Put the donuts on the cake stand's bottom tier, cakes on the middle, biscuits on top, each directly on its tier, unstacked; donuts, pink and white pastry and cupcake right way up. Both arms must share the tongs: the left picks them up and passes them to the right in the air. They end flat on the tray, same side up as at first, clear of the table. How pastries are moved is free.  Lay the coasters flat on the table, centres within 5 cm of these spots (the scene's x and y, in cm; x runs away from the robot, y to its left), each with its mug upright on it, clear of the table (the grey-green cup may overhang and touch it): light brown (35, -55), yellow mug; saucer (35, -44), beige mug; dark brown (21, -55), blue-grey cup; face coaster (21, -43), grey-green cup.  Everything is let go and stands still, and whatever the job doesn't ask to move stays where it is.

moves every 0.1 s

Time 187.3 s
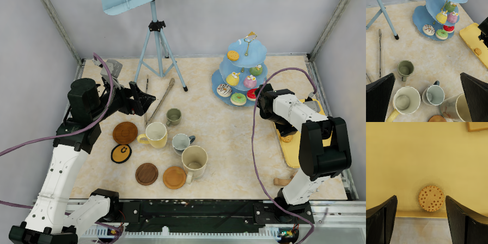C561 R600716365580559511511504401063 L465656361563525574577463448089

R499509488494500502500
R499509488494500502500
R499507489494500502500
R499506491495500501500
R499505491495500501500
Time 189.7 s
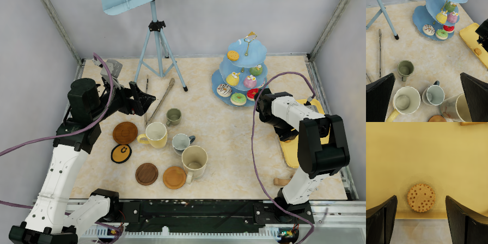C561 R600721361580559506509498400063 L465656361563525574577463448089

R501507500501499491500
R501507502502499491500
R501509502503499492500
R501511503503499493500
R501511504503499494500
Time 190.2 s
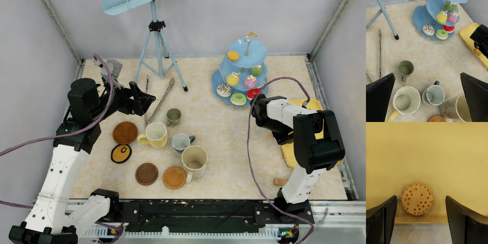C561 R600726360583556505509497400063 L465656361563525574577463448089

R501507505503499495500
R501506505503499495500
R501505504503498495500
R501504503502498495500
R501505503502498496500
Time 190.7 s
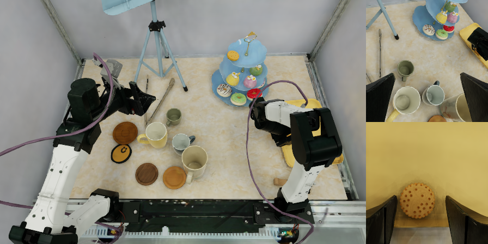C561 R600730360583555506508498400063 L465656361563525574577463448089

R500505504502498496500
R500504503501498496500
R500502502501498496500
R501500502501498496500
R501498502501498496500
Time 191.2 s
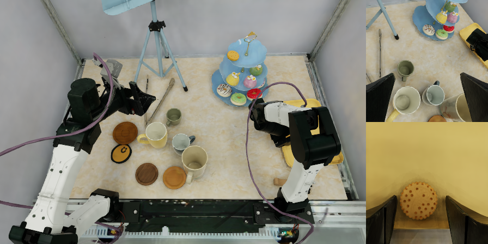C561 R600732360583555506508499400063 L465656361563525574577463448089

R501497502500498496500
R500497502500498496500
R501497501500498496500
R501496502500498496500
R501497502500498496500
R501497502500498496500
R501497501500498496500
R501496501500498496500
R501496501500498495500
R501496501500498496500
R501496501500498496500
R501496501500498496500
R501497501500498496500
R501497501500498496500
R500497501500498496500
R500497501500498496500
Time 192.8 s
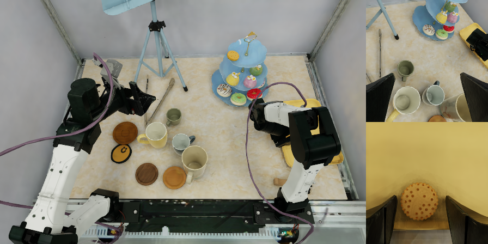C561 R600732361584555507508499400063 L465656361563525574577463448089

R500497501500498496500
R500498501500499497500
R500498500500499497500
R500498500500499497500
R500498501500499497500
R500498501500499497500
R500498500500499497495
R500498501500499497495
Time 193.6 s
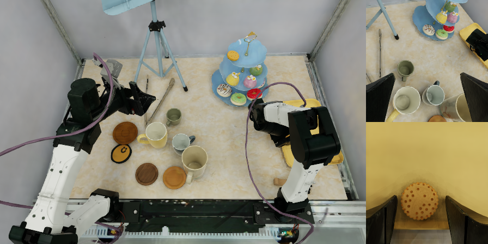C561 R600732361584554507509499400061 L465656361563525574577463448089

R500497501500499497492
R500497501500499497492
R500497501500499497492
R500497501500499497492
R500497501500499497492
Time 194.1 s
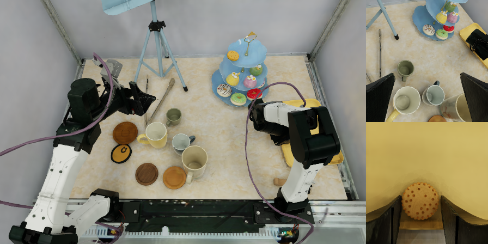C561 R600732361584554507509499400049 L465656361563525574577463448089

R500498500500499497492
R501498500500499498492
R501498500500500499495
R501498500500500499495
R501498500500500499506
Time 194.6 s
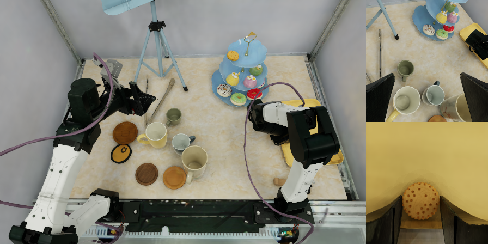C561 R600731361585552508510499400048 L465656361563525574577463448089

hold
hold
hold
R500487500
R500474500
R500457502
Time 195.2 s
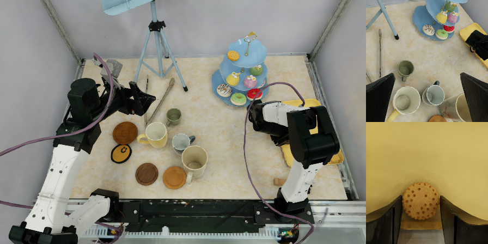C561 R600730359586551506510496401048 L465656361563525574577463448089

R499442506503498501500
R496429513504491500500
R494423515502484499500
R492425519499477498500
R491427522498473497500
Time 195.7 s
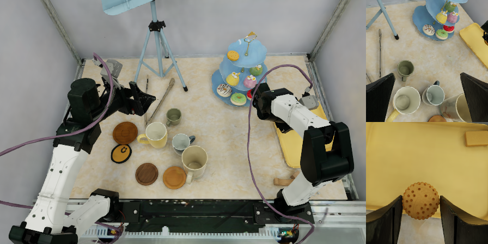C561 R598708364584551518520502402048 L465656361563525574577463448089

R491431524497471496500
R490433528499470496500
R488434533500469497500
R486435535502468498500
R484435536502467500500
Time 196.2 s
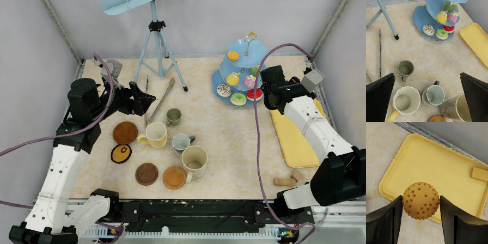C561 R596684372576548544552495415048 L465656361563525574577463448089

R483435537503467500500
R481434538505466501500
R482434539506466501500
R479438541507465500500
R476439545509465500500
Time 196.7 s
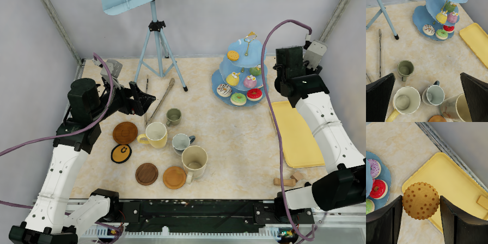C561 R591665382558548566577494437048 L465656361563525574577463448089

R473448549510466500500
R472455553511467500500
R475465547510472500500
R474467545511471500500
R474465544512469501500
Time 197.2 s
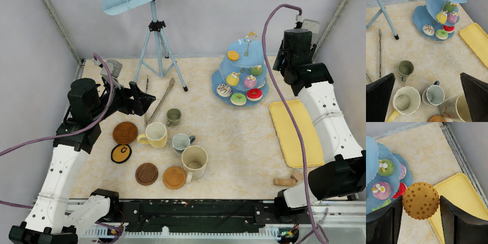C561 R584659395536547580592494462048 L465656361563525574577463448089

R474464544512466503500
R474465543511465503500
R473468540510463503500
R472470536509462503500
R473473532509463503500
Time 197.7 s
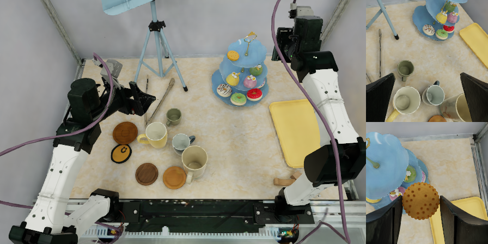C561 R580657408508548587600498492048 L465656361563525574577463448089

R473475529508463503500
R474478524508465502500
R474479521508467502500
R477481517508471501500
R479480515508474501500
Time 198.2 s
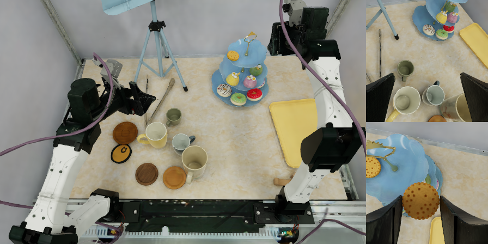C561 R575658416482551584598501520048 L465656361563525574577463448089

R482481514509477501500
R484482514509480502500
R485487513509483502500
R486489514510485502500
R488488513510487501500
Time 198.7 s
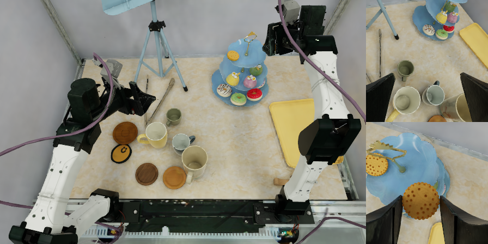C561 R571662419471553580594503533048 L465656361563525574577463448089

R489488513511489501500
R489494516510490501500
R488500518509490501500
R489499517508491501500
R489502516507491501500
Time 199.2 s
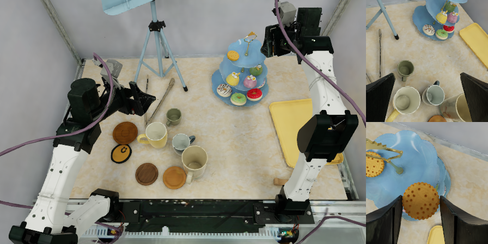C561 R571667421470554578594502535048 L465656361563525574577463448089

R488500515507491501500
R488495513508491501500
R488495512508491501500
R488495511508491500500
R488495511508491500500
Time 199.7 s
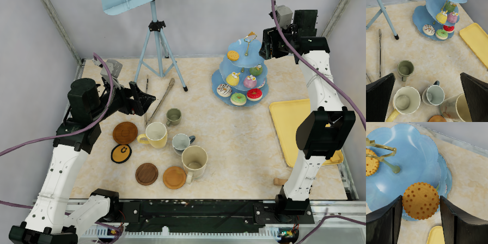C561 R571672422469557576593503536048 L465656361563525574577463448089

R488493511509491501500
R489494511508491501500
R490494510508492501500
R490494510508492501500
R489494510508492501500
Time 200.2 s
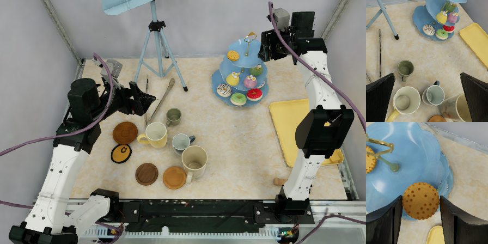C561 R570675423469559575593502537048 L465656361563525574577463448089

R489492510509492501500
R489490511509492501500
R490489510509492502500
R491489509508493502500
R491489509508493502500
R491489509508493502500
R491489509508493502500
R491489509508493502500
R491489509508493502500
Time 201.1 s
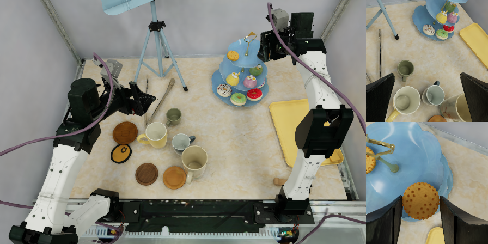C561 R570675423468558575593501538048 L465656361563525574577463448089

R491490508508493502500
R492490507507494502500
R494491505505495502500
R495491504504497501500
R496492503504497501500
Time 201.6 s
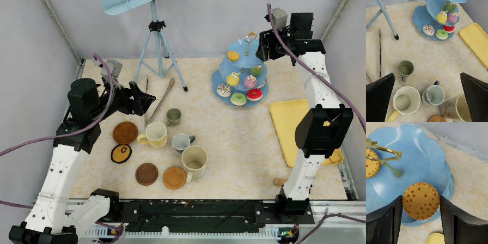C561 R569675424465555576591501541048 L465656361563525574577463448089

R497491503504498501500
R497491503504498501500
R497491502503498501500
R497492502503498501500
R497492502503498501500
R497492502503498501500
R497492502503498501500
R497492502503498501500
R497492502503498501500
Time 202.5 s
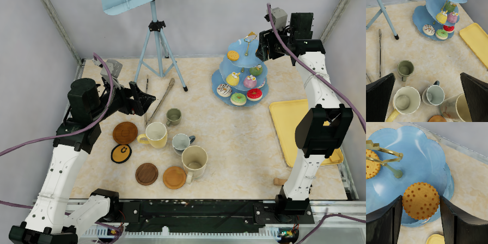C561 R568675425464555576591501542048 L465656361563525574577463448089

R498492502503499501500
R499493501
R499494501
R499495500
R500495500
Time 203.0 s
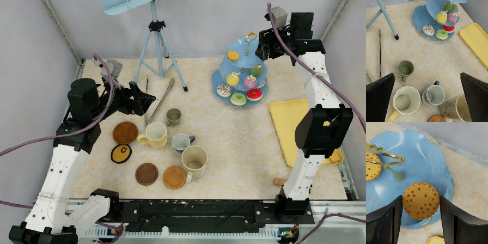C561 R568674425463553576590500543048 L465656361563525574577463448089

R500496500
R500496500501500500514
R500496500501500500512
R500496500501500500509
R500496500
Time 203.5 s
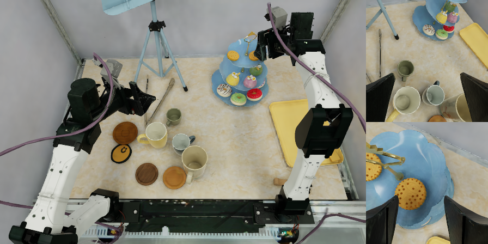C561 R568674425463553576590500543059 L465656361563525574577463448089

R500496500
R500496500
R501487498502500501500
R501479496504501502500
R502469494505501502500
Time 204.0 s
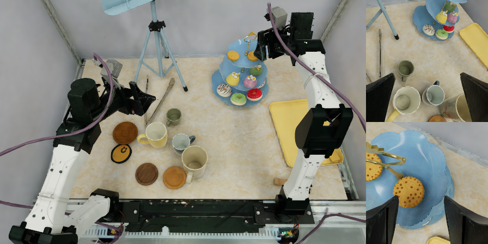C561 R568674425463553576590501543059 L465656361563525574577463448089

R504460492507502503500
R506448488509502504500
R507440483509503504500
R514439474508507504500
R522442467506511503500
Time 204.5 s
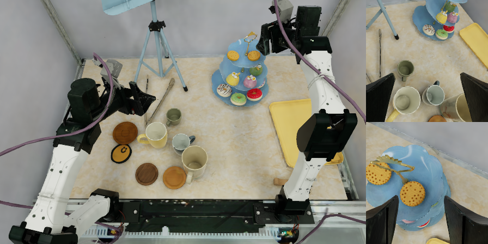C561 R568661423462546580590499543059 L465656361563525574577463448089

R530458459503517503500
R536475456501523503500
R532493464498521502500
R534502469498524502500
R538504473500526501500
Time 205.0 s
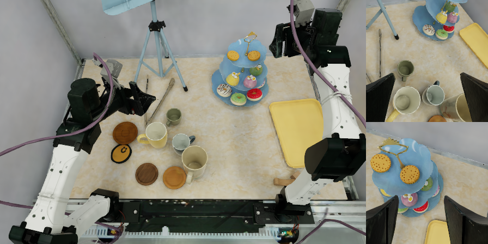C561 R576653409476543587596499527059 L465656361563525574577463448089

R534507478499523502500
R537505475501525501500
R540502476503526501500
R536506477502524501500
R539509476502525501500
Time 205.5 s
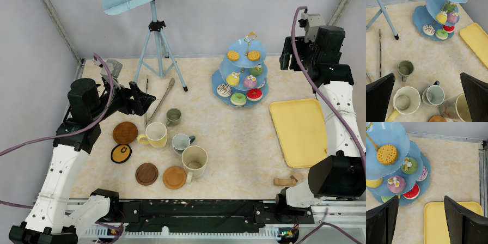C561 R585658400496546589600500505059 L465656361563525574577463448089

R540511477503525500500
R539515476503524500500
R541517475503525500505
R541517477504524500505
R542519476503525500500
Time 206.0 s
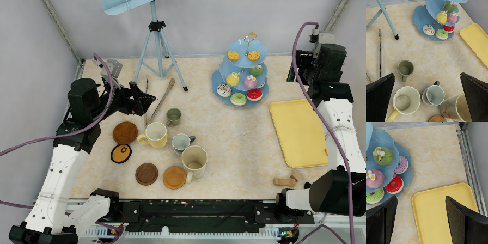C561 R596667391516546587599499483063 L465656361563525574577463448089

R543521475503525500500
R543521474504525500500
R543521473504525500500
R534512480504520500500
R533510480505520499500
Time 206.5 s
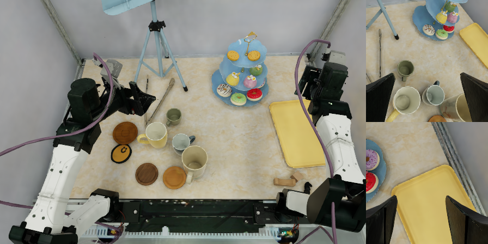C561 R607677383534546582593498463063 L465656361563525574577463448089

R534511478505520499500
R539519471505523499500
R533513476504519499500
R533511476505519499505
R534510474505520498505
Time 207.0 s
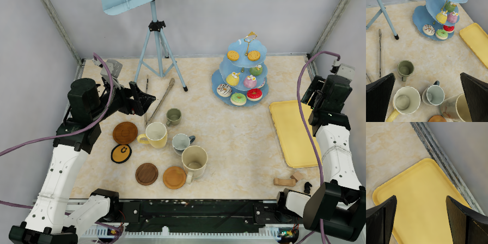C561 R617684375547544576585498448066 L465656361563525574577463448089

R538514469505522498500
R539517465504524498500
R538516464504525498500
R534514467504524499500
R533515464503526500500
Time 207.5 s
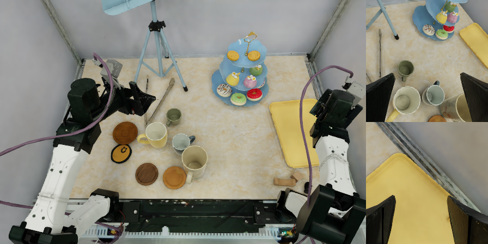C561 R627692365563543565572498431068 L465656361563525574577463448089

R532517462502528501500
R525513468501524501500
R522514467500524502500
R519515466499525503500
R518520462497526505500
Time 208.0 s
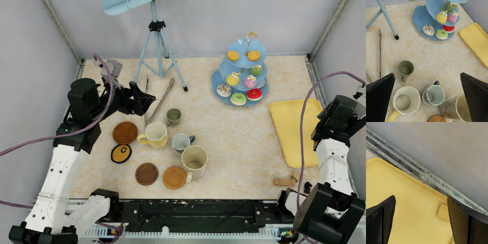C561 R634695357575543550556500417068 L465656361563525574577463448089

R516525460496527506500
R514529462495525506500
R512532463494523506500
R511533466494521505500
R509533468495519505500
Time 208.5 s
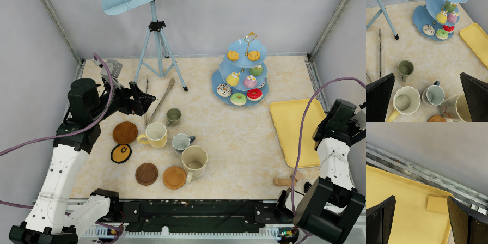C561 R638702350580549534538502408068 L465656361563525574577463448089

R507533472496516503500
R506532475496514502500
R506524480497511500500
R507518485498510499500
R508514487500509498500
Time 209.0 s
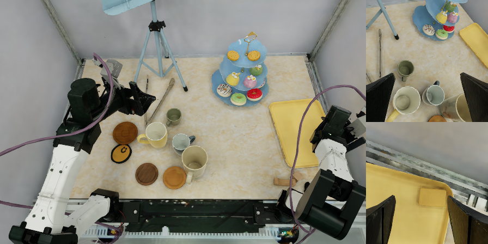C561 R638711346580554527533500405068 L465656361563525574577463448089

R508512487500508498500
R507513486499508498500
R507512487499508498500
R506511488499507498500
R506513488499507498500
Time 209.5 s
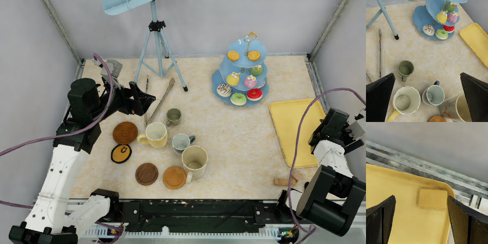C561 R638715346580553527532500405068 L465656361563525574577463448089

R505513487499507498500
R506512487498507498500
R505509487498507498500
R506505488498507498500
R505504487498507498500
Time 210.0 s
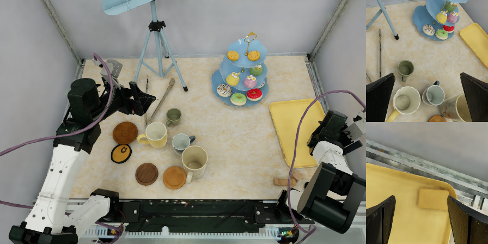C561 R638717346580553527532501405068 L465656361563525574577463448089

R505505487498507498500
R505505486498507498500
R505505486498507499500
R504506486497507499500
R504505486497507499500
R504505486497507499500
R504505486497507499500
R504505486497507499500
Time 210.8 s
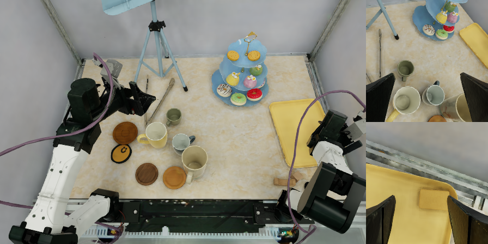C561 R639717346581553527531501405068 L465656361563525574577463448089

R504505486497507499500
R504505487497507499500
R503505488497505500500
R501505491498503500500
R500504493
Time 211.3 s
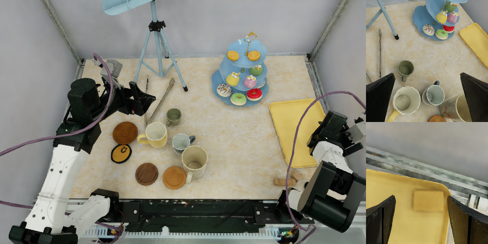C561 R640718344582552523527500404068 L465656361563525574577463448089

R500504494
R500501496
R501500497
R500500497
R500500497
R500500497
R500500497
R500500497
R500500498
hold
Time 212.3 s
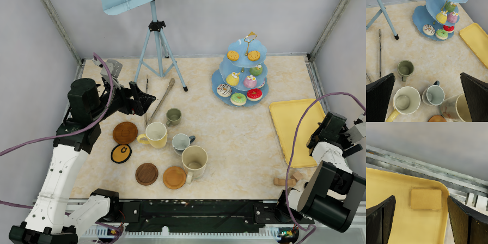C561 R640718343582552522526499404068 L465656361563525574577463448089

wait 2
R501505498500501500500
R502510497500502500500
R502517497
R503519500
R503513502
R504509505503501498500
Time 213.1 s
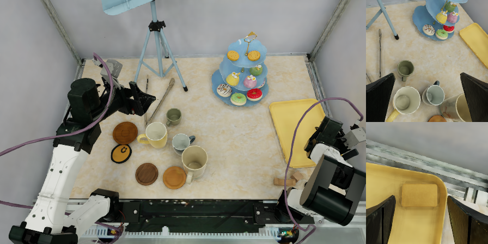C561 R639725341582555519525496403068 L465656361563525574577463448089

R504506506504501498500
R504506506503501498500
R503507505
R503506505
R502505505
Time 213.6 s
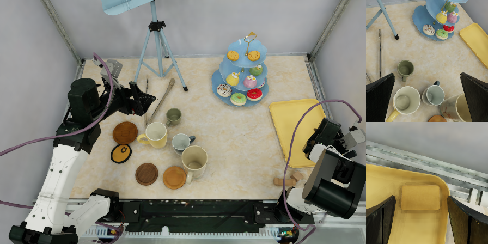C561 R640728341583553518523497403068 L465656361563525574577463448089

R501507504
R502507505
R501507504
R499507504
R497507503
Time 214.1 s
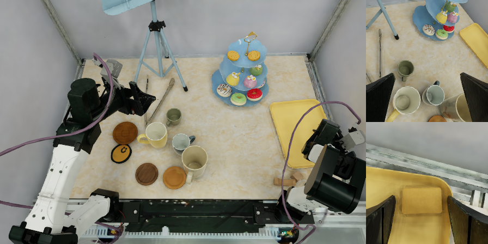C561 R641730341584551518522498402068 L465656361563525574577463448089

R498505503
R498504504
R498504504
R498504504
R498503504
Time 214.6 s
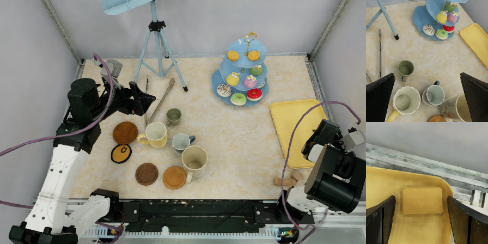C561 R641730341584551518522498402068 L465656361563525574577463448089

R498504503
R498503503
R498503503
R498503503
R498502503
R498503503
R498502503
R498502503
R498502503
R498502503
R498502503
R498502503
R498502503
R498502502
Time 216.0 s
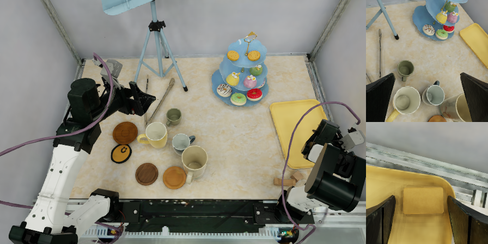C561 R641730342584552518522498403068 L465656361563525574577463448089

R499501502
hold
R500500501500499500495
R500500501500499500495
R500500500500499500492
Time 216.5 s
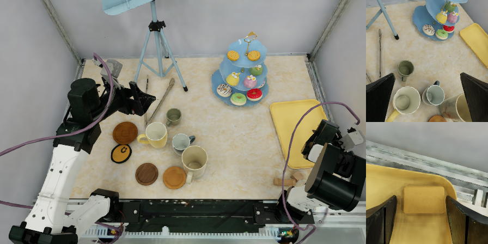C561 R640731342583552519523498403063 L465656361563525574577463448089

R500499501500499500492
R500499501500499500492
R501498502500499500492
R501498501500500500492
R501498501500500500492
